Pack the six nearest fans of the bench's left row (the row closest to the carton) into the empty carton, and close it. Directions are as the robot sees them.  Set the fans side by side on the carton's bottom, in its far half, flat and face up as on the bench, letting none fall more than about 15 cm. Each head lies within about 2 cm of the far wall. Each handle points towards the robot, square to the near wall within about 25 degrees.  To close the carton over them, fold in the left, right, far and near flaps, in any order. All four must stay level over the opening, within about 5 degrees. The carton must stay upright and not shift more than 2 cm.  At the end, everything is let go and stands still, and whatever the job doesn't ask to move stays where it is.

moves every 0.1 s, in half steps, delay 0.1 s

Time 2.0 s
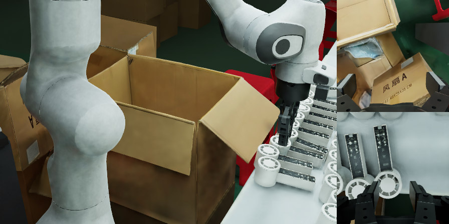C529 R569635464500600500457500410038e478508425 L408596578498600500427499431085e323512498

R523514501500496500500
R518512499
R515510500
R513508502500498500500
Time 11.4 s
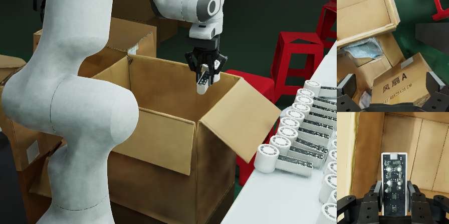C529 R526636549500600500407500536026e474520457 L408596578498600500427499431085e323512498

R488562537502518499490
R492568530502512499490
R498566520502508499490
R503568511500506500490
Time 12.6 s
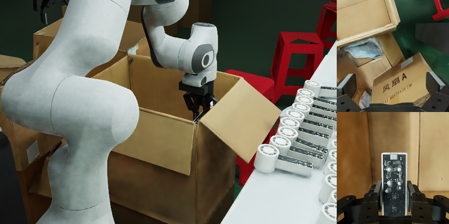C529 R526678557501600501414501552026e480543477 L408596578498600500427499431085e323512498

R505572509502504499490
R505572511
R507572510502504501490
R507570510
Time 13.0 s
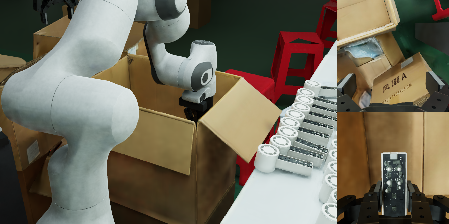C529 R527692559502600501416501554026e482554482 L408596578498600500427499431085e323512498

R507572508502504501490
R505574509
R505572509502504499490
R505572511
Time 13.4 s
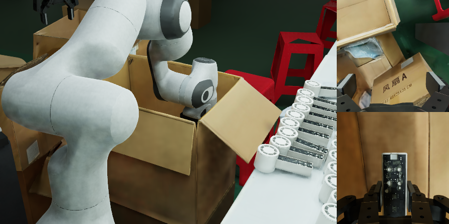C529 R528707559502600502417500556026e484566485 L408596578498600500427499431085e323512498

R507572510
R507572510500504500490
R510572512
R508568512
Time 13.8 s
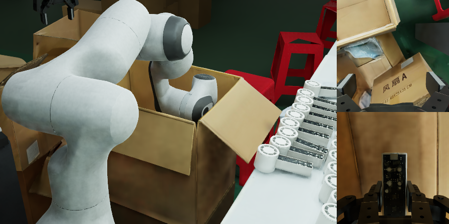C529 R529722561502600502418501557026e485580487 L408596578498600500427499431085e323512498

R507560510
R506544507
R506534507
R504528505
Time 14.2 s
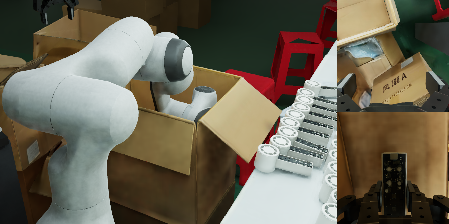C529 R530733562502600502418501558026e486592486 L408596578498600500427499431085e323512498

R504528505
R503524503
R503518503
R502510501
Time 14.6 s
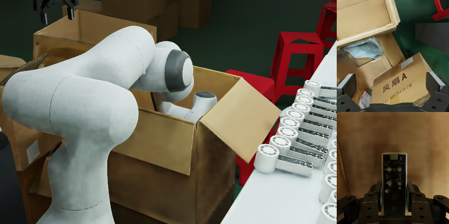C529 R530737563502600502418501558026e486598486 L408596578498600500427499431085e323512498

R502512501
R502514501
R502518501
R502514499
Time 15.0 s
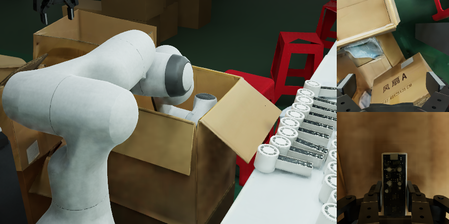C529 R531740563502600502418501558026e486601485 L408596578498600500427499431085e323512498

R500508500
hold
hold
R500504500501500502514
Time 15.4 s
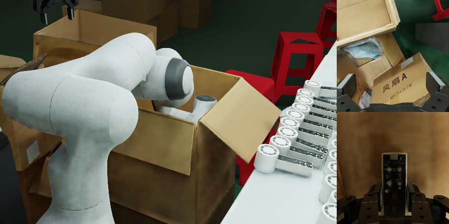C529 R531741563502600502418501558026e486603485 L408596578498600500427499431085e323512498

R500504500501500502512
R500502500500500500512
R500502500500500500505
hold
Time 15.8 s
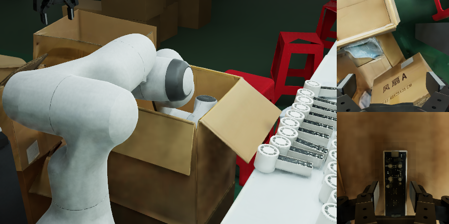C529 R531741563502600502418500558038e486603484 L408596578498600500427499431085e323512498

hold
hold
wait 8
R497450497
R496402493500498500500
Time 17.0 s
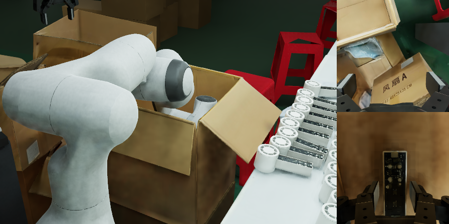C529 R531740563502600502418500558038e486597485 L408596578498600500427499431085e323512498

R490366488500492500500
R490372486499488502500
R489390484498488501500
R490390488498486501500
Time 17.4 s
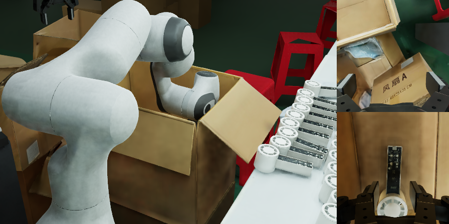C529 R530716563502600502415500553038e485576486 L408596578498600500427499431085e323512498

R489380491498486501500
R490380488498486501500
R493384485498486501500
R492386488498486501500
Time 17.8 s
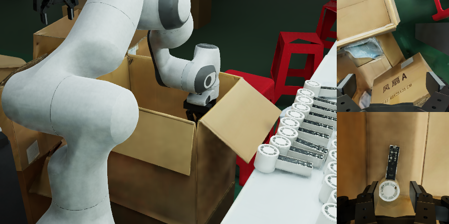C529 R529691562501600501410500545038e483555482 L408596578498600500427499431085e323512498

R491384490498486501500
R491384490498486501500
R490384488498486501500
R492384488498486501500
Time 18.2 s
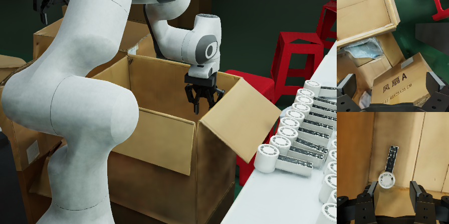C529 R527664560500600501406500534038e479538473 L408596578498600500427499431085e323512498

R497386482498482501500
R501388477498480499500
R518410455499470498500
R532428438500462500500
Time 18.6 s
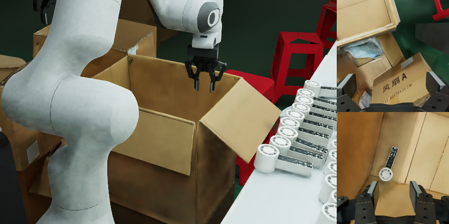C529 R528643557500600500402500522038e477527464 L408596578498600500427499431085e323512498

R541466429501464502500
R541482435500466500500
R525496457500474500500
R524498455500476500500
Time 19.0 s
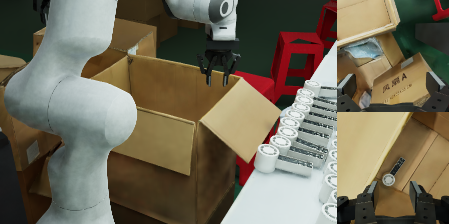C529 R537635544500600500400500495038e478520454 L408596578498600500427499431085e323512498

R532496448500470500500
R532496448500474500500
R531498449502474499500
R527500452499470498500
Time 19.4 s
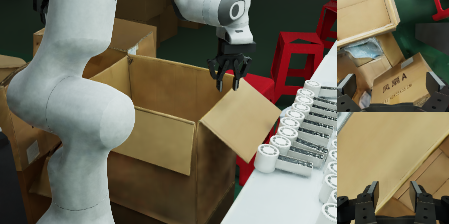C529 R543634535499600500402499479038e479518450 L408596578498600500427499431085e323512498

R529500451499476498500
R532498448500474500500
R532500448502468499500
R529502451502474499500
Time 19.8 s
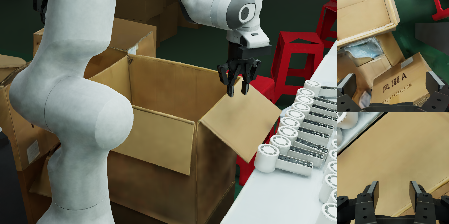C529 R550634525500600499409500459038e480516446 L408596578498600500427499431085e323512498

R531504451502476499500
R531504451500470500500
R528504454500474500500
R531504449500474500500
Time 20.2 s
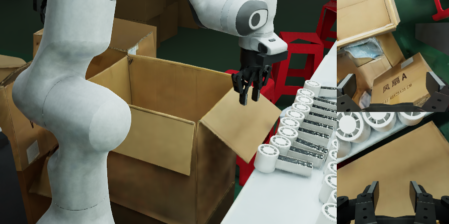C529 R557635515500600500418500443038e482515443 L408596578498600500427499431085e323512498

R531504449500470500500
R529504451500476500500
R534506448502474499500
R531506451502468499500
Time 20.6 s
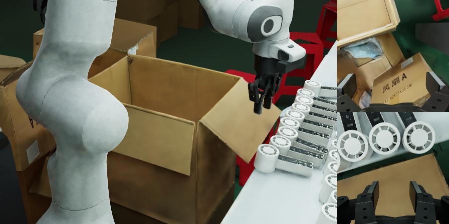C529 R564636504500600500430499428038e484515440 L408596578498600500427499431085e323512498

R528506454500476500500
R531508451500476500500
R530508455500470500500
R530510453500474500500
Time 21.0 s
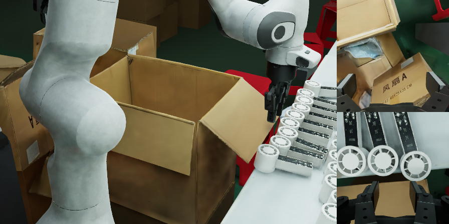C529 R571637495500600500446500416038e486515437 L408596578498600500427499431085e323512498

R527508458500480500500
R519504473502482499500
R516504478502484499500
R515506479500488500500
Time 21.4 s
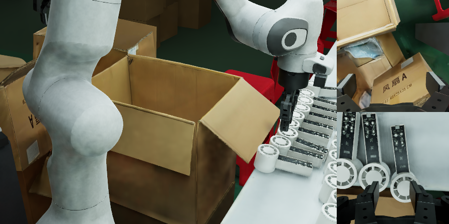C529 R576639487500600500459500409038e489515435 L408596578498600500427499431085e323512498

R509506483500490500500
R507504489499492498500
R507502489499492498500
R505502490500492500500
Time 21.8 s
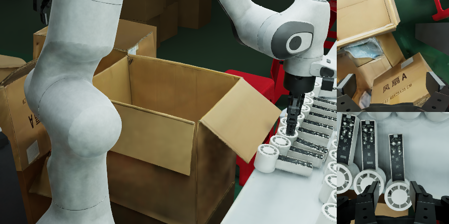C529 R579639483500600500465500406038e490515434 L408596578498600500427499431085e323512498

R507502488500494500500
R507502488500494500500
R504502493
hold
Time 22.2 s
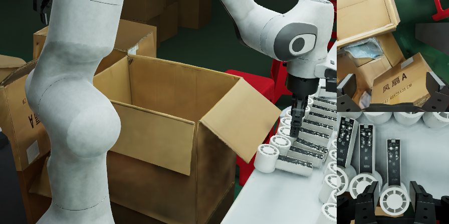C529 R580640481500600500468500405038e490516434 L408596578498600500427499431085e323512498

hold
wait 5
R506530498
R511558497
R518578497
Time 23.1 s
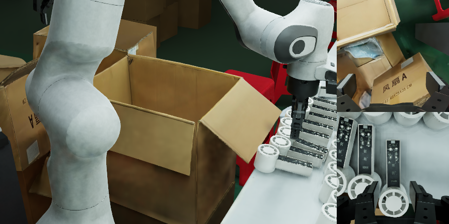C529 R581643481500600500469500405038e492517435 L408596578498600500427499431085e323512498

R515570500
R509552503
R503544503
R503538503
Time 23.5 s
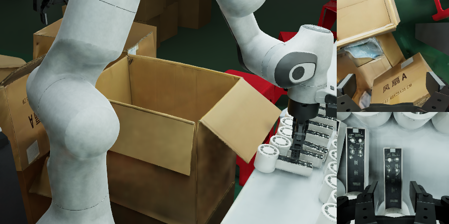C529 R583657480500600500469500405038e499523439 L408596578498600500427499431085e323512498

R504528501
R504522499500504500500
R501518498500506500500
R499516498500506500500
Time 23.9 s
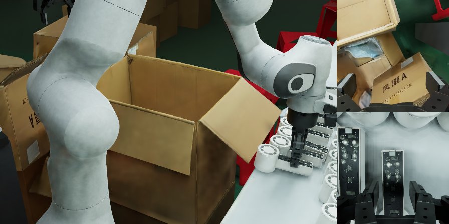C529 R583663480500600500468500405038e502526440 L408596578498600500427499431085e323512498

R499514498500506500500
R499510498500506500500
R499512498
R500514500
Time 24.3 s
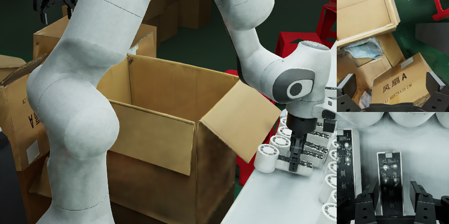C529 R583666479500600500464500407038e503527441 L408596578498600500427499431085e323512498

R500510500
R500504500
hold
R501498502502500499462
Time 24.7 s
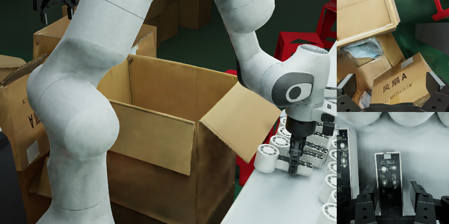C529 R583668479500600500464500407038e504528441 L408596578498600500427499431085e323512498

R500498500500500500462
R500500500500500500465
R499500498500500500474
R500500500500500500474
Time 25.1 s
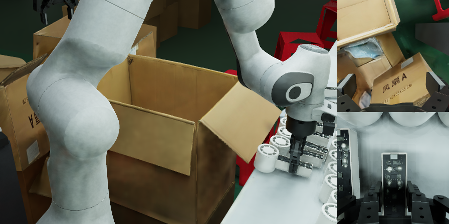C529 R583667479500600500464500407026e503527441 L408596578498600500427499431085e323512498

R500500500500500500474
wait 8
R499472498
R499446498
R496402499500502500490
R492384500
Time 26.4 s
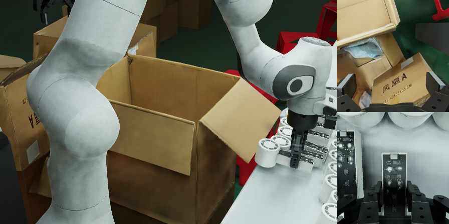C529 R583660479500600500464500407026e500524440 L408596578498600500427499431085e323512498

R475396526498516501490
R459416550498528501490
R448438570498530501490
R447438566499532498490
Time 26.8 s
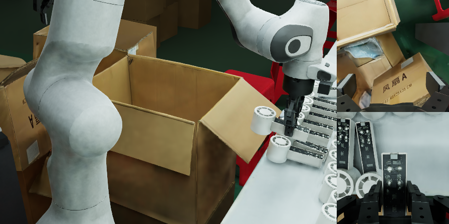C529 R575639489499600501449500414026e489515436 L408596578498600500427499431085e323512498

R465450542499526498490
R475466528498516499490
R493490511498508501490
hold
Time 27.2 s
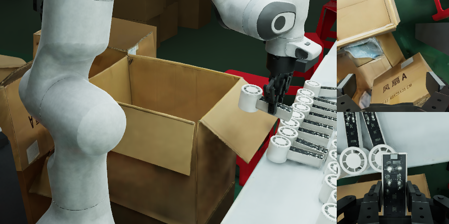C529 R569631496500600500438500421026e483513435 L408596578498600500427499431085e323512498

R505500496
hold
hold
hold
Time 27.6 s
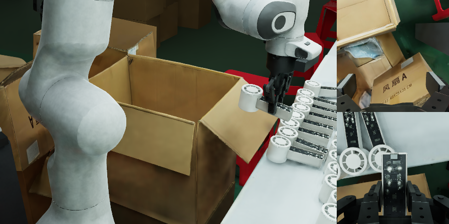C529 R570631496500600500438500422026e483513436 L408596578498600500427499431085e323512498

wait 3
R482500524500514500490
R462498547500528500490
R461498549500524500490
R463498544500524500490
R468498539500532500490
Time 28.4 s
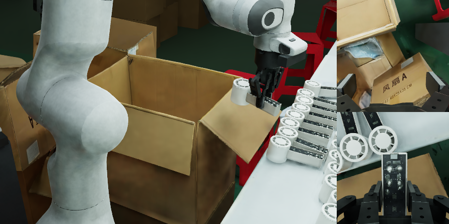C529 R563631504500600500426500433026e482513437 L408596578498600500427499431085e323512498

R467500537500524500490
R461500545500524500490
R465500544500532500490
R472500538500522500490
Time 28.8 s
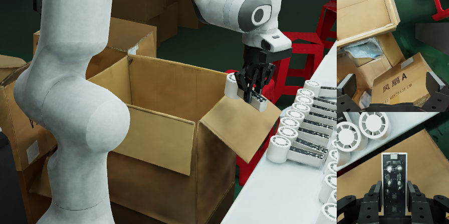C529 R556631513500600501412500453026e480513440 L408596578498600500427499431085e323512498

R467500541498522501490
R467500541498532501490
R474498537499524498490
R465498544499524498490
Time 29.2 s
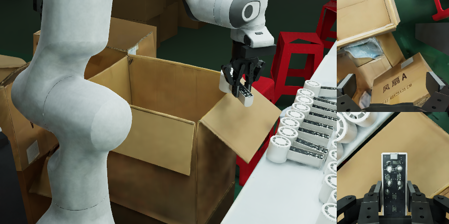C529 R549631521500600500405500468026e479514442 L408596578498600500427499431085e323512498

R467500541500532500490
R473500535500522500490
R467500541500522500490
R467500541500532500490
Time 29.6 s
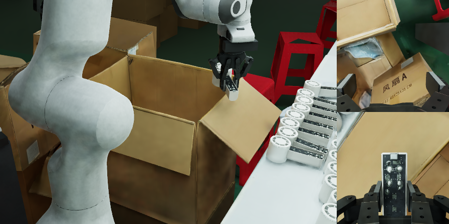C529 R542631530500600500401500486026e477514445 L408596578498600500427499431085e323512498

R469500536500524500490
R465502542500524500490
R469502543500532500490
R472500540500522500490
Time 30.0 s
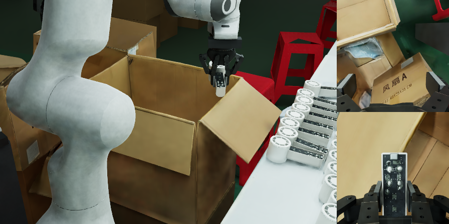C529 R535631539500600500401500510026e476516449 L408596578498600500427499431085e323512498

R465510544500522500490
R467516541500530500490
R470516540500524500490
R469528543500520500490
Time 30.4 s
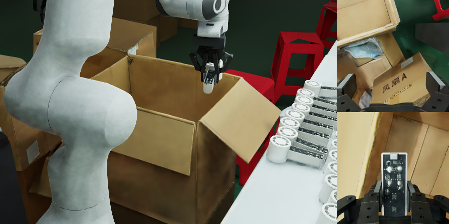C529 R529633546500600500403500525026e475518454 L408596578498600500427499431085e323512498

R476538537500522500490
R475548541502522499490
R476558537502516499490
R485560526502512499490
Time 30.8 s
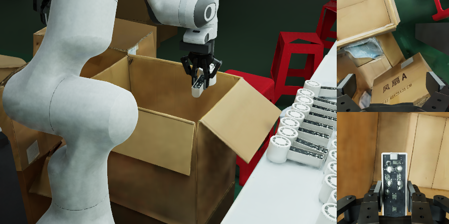C529 R523642555500600500408500539026e475523461 L408596578498600500427499431085e323512498

R493564519500510500490
R494566521502506499490
R491566519502504499490
R496568514
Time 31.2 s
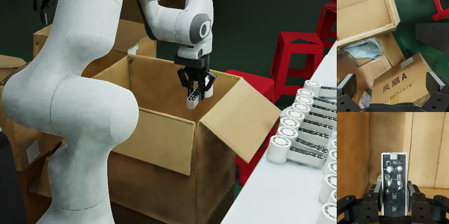C529 R520655559500600500411500545026e477530468 L408596578498600500427499431085e323512498

R497570511502504499490
R496568514
R494566514502504499490
R494568514
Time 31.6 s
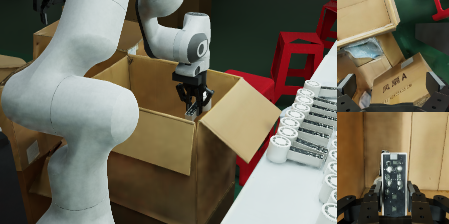C529 R519670561500600501412500547026e478539474 L408596578498600500427499431085e323512498

R496568516500504500490
R496568514500504500490
R496568516501504498490
R496568516
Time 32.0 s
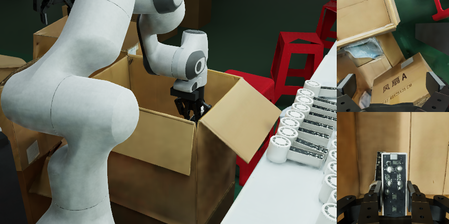C529 R518685563500600501413500549026e480549480 L408596578498600500427499431085e323512498

R496568514502504499490
R498568513
R498566513502504499490
R496568516
